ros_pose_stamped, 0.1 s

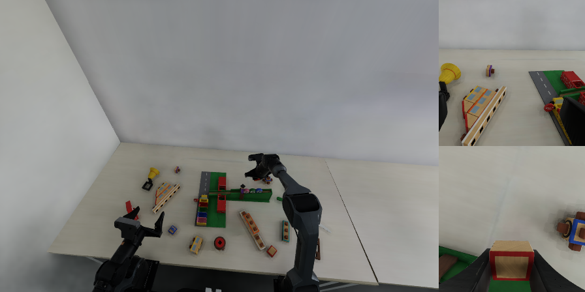R 469 -187 101, 24 7 -97, 30 -95 1, 31. L 170 272 214, 97 -11 -20, -11 -99 1, 100. Camera -93 -7 906, 69 4 -72, 10 -99 3
right_pose: {position: {x: 0.4686, y: -0.1867, z: 0.1010}, orientation: {x: -0.980, y: -0.152, z: -0.127, w: 0.015}}
right_gripper: {position: 0.0308}
left_pose: {position: {x: 0.1697, y: 0.2719, z: 0.2142}, orientation: {x: 0.774, y: -0.039, z: 0.631, w: 0.038}}
left_gripper: {position: 0.0998}

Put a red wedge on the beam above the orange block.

right_pose: {position: {x: 0.4224, y: -0.1893, z: 0.1156}, orientation: {x: -0.980, y: -0.161, z: -0.113, w: 0.017}}
right_gripper: {position: 0.0000}
left_pose: {position: {x: 0.1698, y: 0.2719, z: 0.2144}, orientation: {x: 0.774, y: -0.039, z: 0.631, w: 0.039}}
